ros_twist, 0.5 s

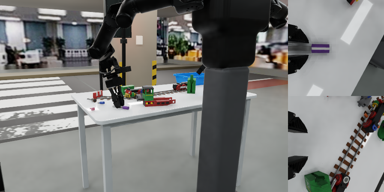R 325 -142 178, 50 34 -80, 61 -79 4, 46. L 340 404 20, -28 -16 -95, -50 86 0, 22. Camera -729 828 344, 86 -46 -23, -47 -88 0

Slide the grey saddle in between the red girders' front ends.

right_twist: {linear: {x: 0.000, y: 0.000, z: 0.000}, angular: {x: 0.00, y: 0.00, z: 0.00}}
right_gripper: {position: 0.046}
left_twist: {linear: {x: 0.021, y: 0.011, z: 0.063}, angular: {x: 0.00, y: 0.00, z: 0.00}}
left_gripper: {position: 0.025}
